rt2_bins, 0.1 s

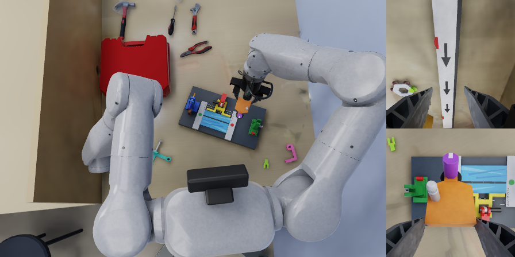R 389 -189 180, -16 6 -99, 43 90 -1, 52. L 315 326 42, 42 -3 -91, 7 100 0, 39. Camera 22 50 1057, 30 -3 -95, -10 -99 0

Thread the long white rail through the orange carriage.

0 128 128 128 128 128 128 221 130 128 125 128 128 128 131
